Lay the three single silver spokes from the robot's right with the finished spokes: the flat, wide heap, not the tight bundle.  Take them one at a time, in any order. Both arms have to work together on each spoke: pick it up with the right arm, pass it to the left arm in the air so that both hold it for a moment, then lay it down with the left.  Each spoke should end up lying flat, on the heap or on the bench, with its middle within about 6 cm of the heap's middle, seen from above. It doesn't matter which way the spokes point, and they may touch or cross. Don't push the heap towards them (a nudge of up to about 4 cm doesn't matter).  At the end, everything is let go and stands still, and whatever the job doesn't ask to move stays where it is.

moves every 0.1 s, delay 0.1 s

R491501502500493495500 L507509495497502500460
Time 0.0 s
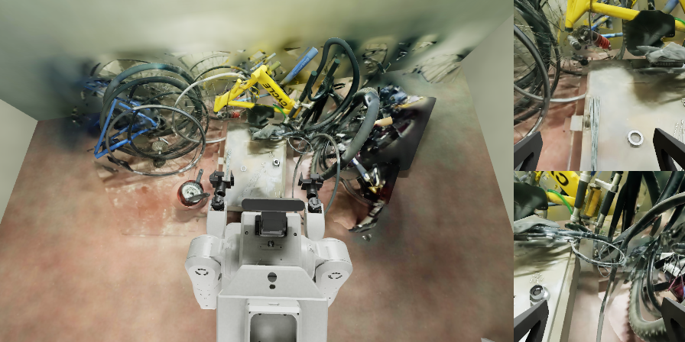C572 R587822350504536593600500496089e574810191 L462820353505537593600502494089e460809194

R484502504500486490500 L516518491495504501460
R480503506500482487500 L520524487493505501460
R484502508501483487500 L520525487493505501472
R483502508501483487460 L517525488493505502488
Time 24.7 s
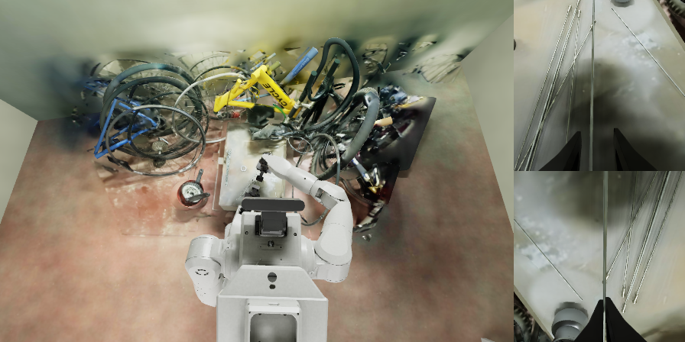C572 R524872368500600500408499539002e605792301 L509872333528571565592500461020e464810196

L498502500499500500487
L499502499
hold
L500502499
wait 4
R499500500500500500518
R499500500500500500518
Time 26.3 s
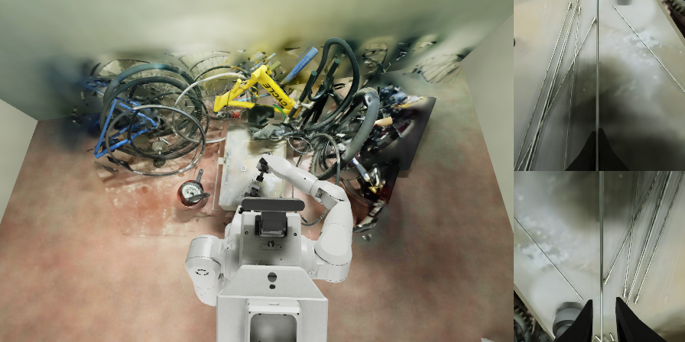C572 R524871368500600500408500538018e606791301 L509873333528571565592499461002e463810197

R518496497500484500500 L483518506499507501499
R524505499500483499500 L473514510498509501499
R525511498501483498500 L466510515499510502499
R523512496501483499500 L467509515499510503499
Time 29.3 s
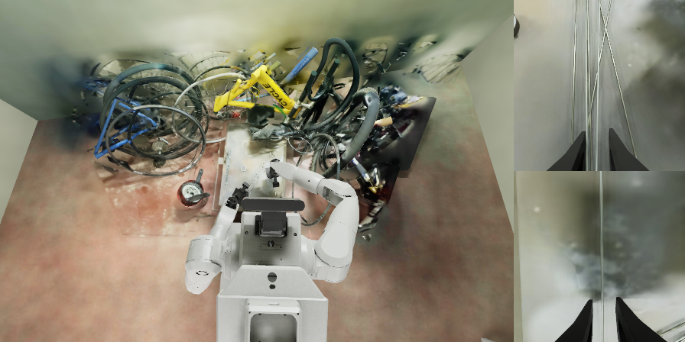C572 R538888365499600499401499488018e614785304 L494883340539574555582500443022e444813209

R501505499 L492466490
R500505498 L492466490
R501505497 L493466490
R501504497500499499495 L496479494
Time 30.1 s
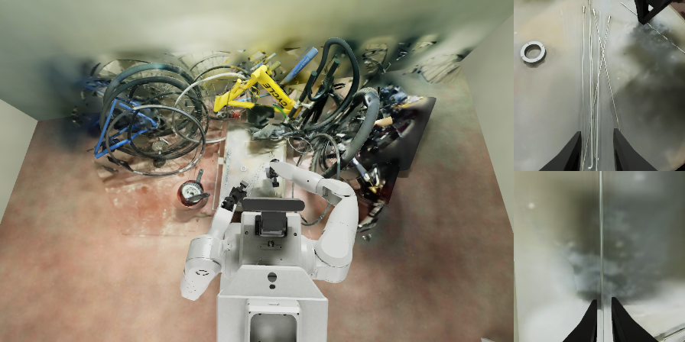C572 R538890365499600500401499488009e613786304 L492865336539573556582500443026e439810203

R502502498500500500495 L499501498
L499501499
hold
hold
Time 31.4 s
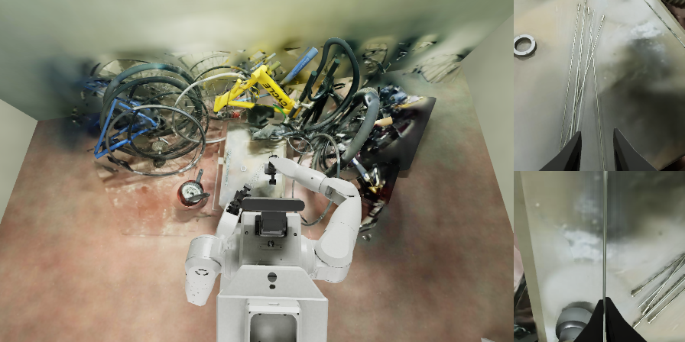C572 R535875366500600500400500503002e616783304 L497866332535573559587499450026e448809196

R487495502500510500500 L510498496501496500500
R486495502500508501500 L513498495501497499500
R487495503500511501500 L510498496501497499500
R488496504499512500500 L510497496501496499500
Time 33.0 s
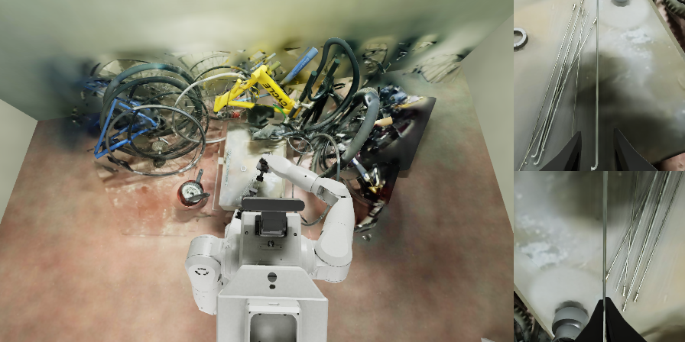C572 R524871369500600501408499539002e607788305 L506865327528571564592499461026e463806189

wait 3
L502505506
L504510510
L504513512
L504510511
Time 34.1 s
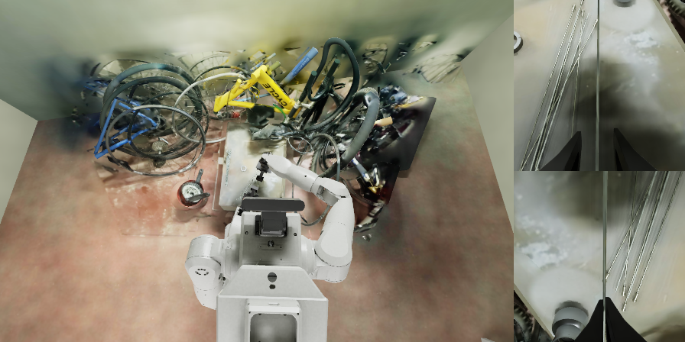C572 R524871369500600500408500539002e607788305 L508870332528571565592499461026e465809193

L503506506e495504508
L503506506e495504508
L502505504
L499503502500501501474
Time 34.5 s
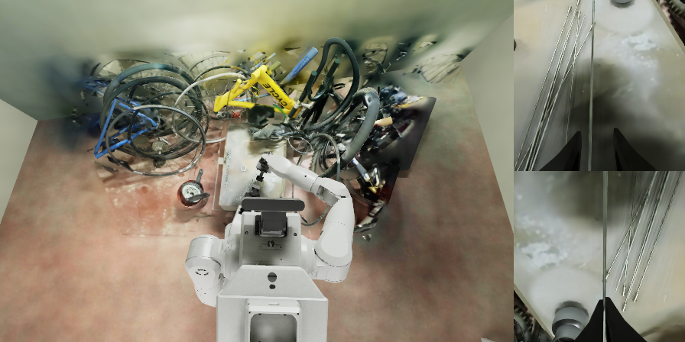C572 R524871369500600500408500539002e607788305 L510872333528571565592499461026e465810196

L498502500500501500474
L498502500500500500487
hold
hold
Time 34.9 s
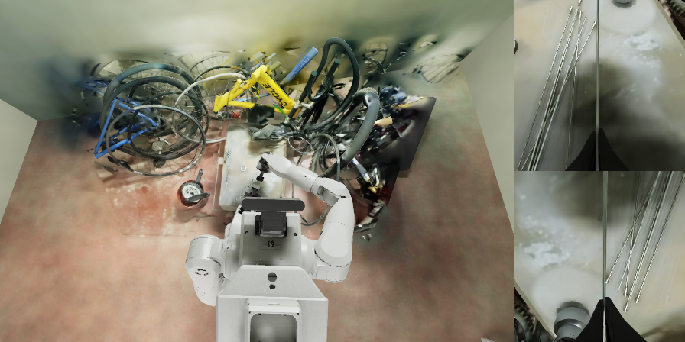C572 R524871369500600500408500539002e607788305 L509872334528571565592500461002e464810196

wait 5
R500500500500500500518
R500500500500500500518
R501500499500499500512
hold
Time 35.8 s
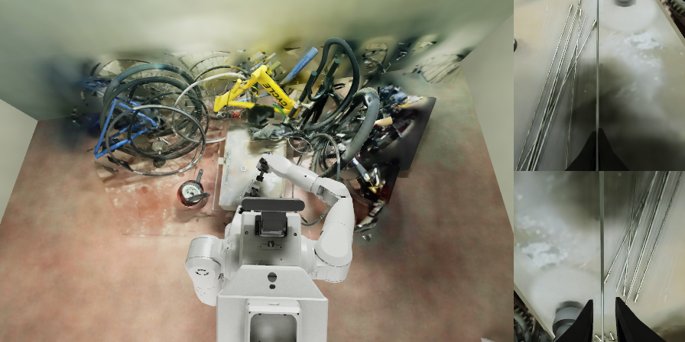C572 R524871369500600500408500540018e607788305 L509872334528571565592500461002e464810197

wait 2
R510489498 L492509503499504501499
R520479496 L485518505499507501499
R523480497 L481519507499506502499
R531485499 L474516508499508503499
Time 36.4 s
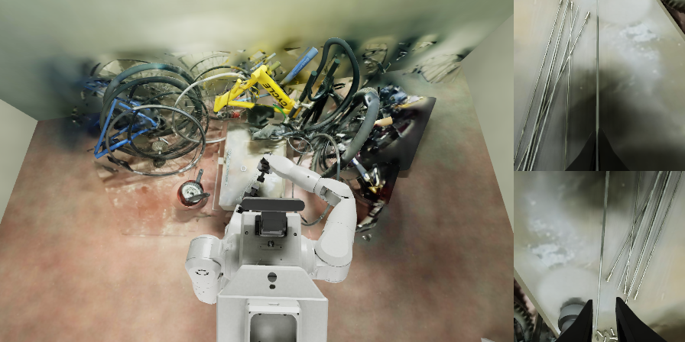C572 R526867367499600500408499538018e612786304 L507877334532572562590499455002e459811199

R533489496 L476512509499511501499
R533490493 L474511510499511502499
R525495497 L478508508500505503499
R520496497 L489506505
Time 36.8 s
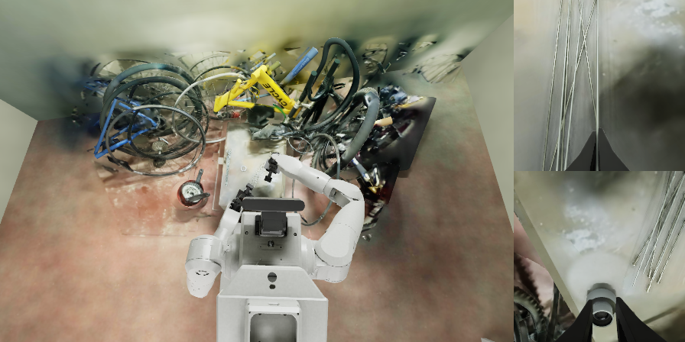C572 R537862365499600501408499539018e621783301 L498882337537574556583500445002e448813206

R515495496 L499506502500501499499
R514494496 L502508499
R515496498 L499507501
R514497498 L499503503
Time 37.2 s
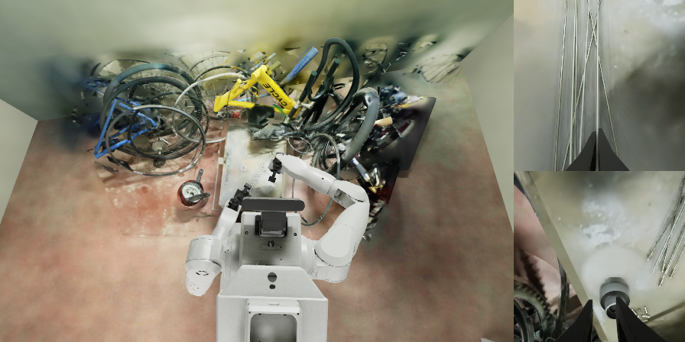C572 R542860364499600501408499539018e626781299 L496884337538574555583499444002e446813207

R511498498 L499502503
R508497498 L499502502
R508498498 L499503501
R508498497 L499504501501501500499
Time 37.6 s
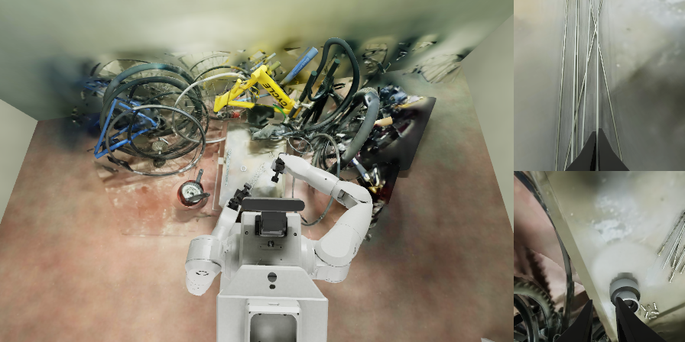C572 R546859364499600501408499539018e629780298 L496885338538574555583499444002e446813208

R507499498 L499502502
R504499498 L499501501
R502500498
hold
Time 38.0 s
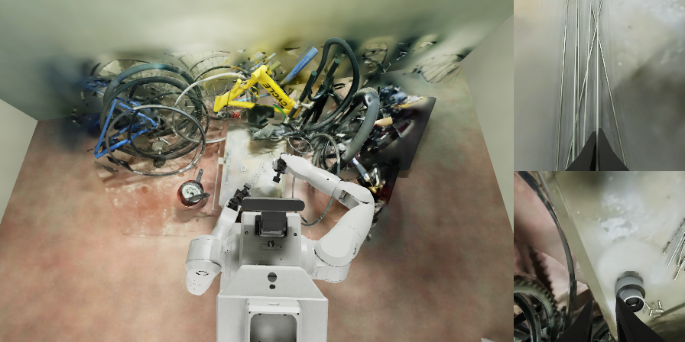C572 R548859363500600501408499539018e631779297 L496886338539574555582500443002e446813208

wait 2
L500500501500500500514
L500500501500500501513
L500500501500500501511
hold
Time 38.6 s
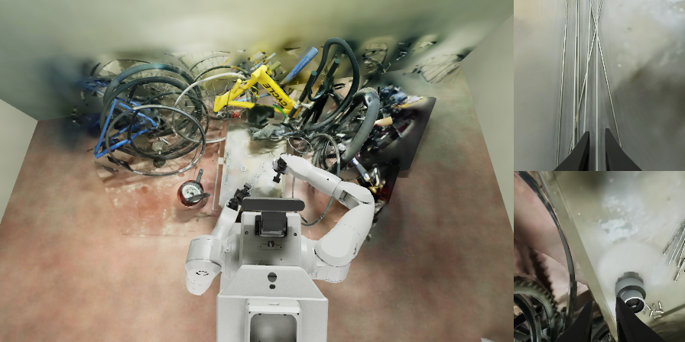C572 R548859363499600501408499539018e631779297 L496886338539574556582500443013e446813209

hold
hold
hold
L496481495500500500513
L493461490500500500513
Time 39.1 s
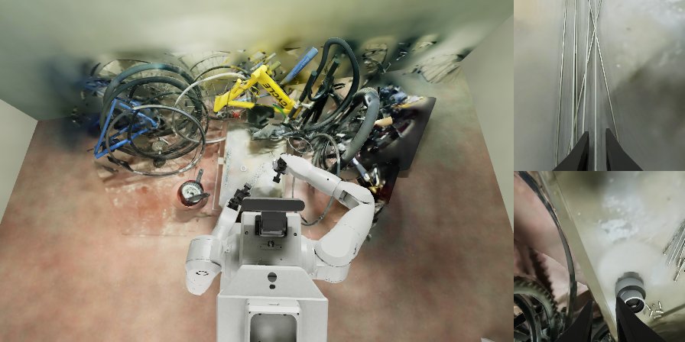C572 R548859363499600501408499539018e631779297 L496886338538574555582500443016e445813208

L492447487501500499508
L490451483
L491453481
L492452481
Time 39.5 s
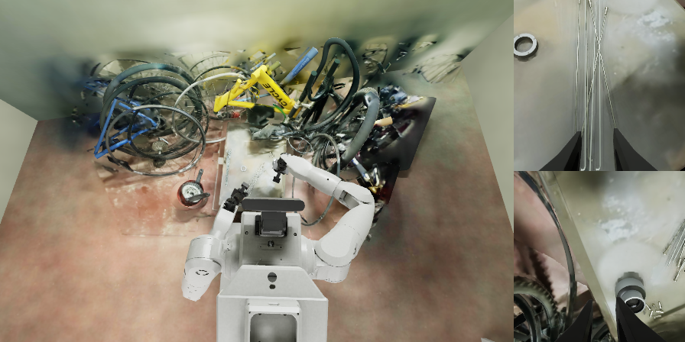C572 R548859363499600501408499539018e631779297 L492867334538574556582500443026e440809202

L496470488
L499490494
L500502498
hold
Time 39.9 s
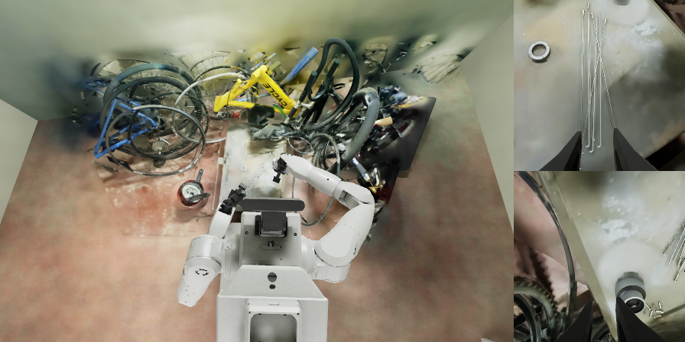C572 R548859363499600501408499539018e631779297 L490857330538574556582501443026e437806197

hold
hold
hold
hold
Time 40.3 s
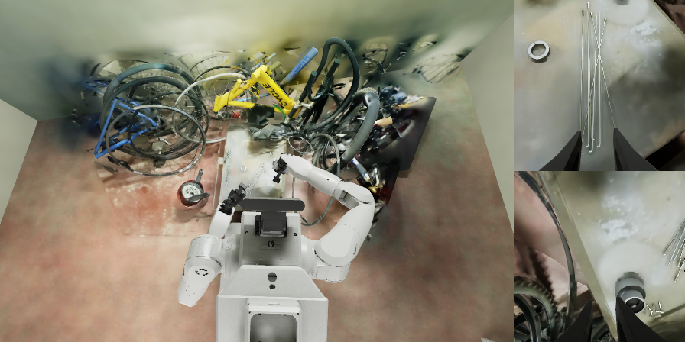C572 R548859363499600501408499539018e631779297 L490857330538574556582500443026e437806197

hold
hold
hold
hold
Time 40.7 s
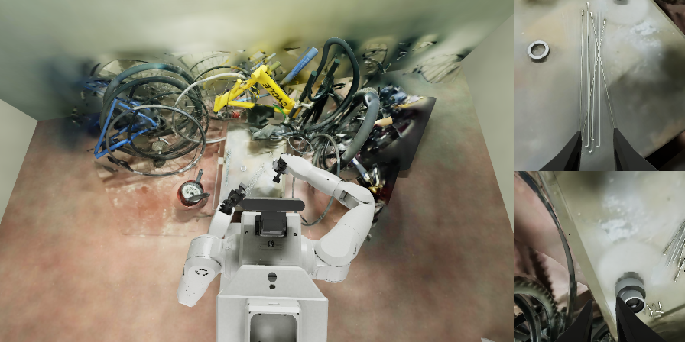C572 R548859363499600501408499539018e631779297 L490857330538574556582500443026e437806197

hold
hold
hold
hold
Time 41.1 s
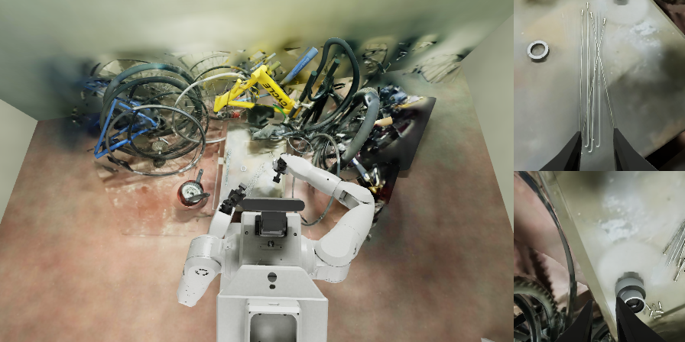C572 R548859363499600501408499539018e631779297 L490857330538574556582500443026e437806197

done
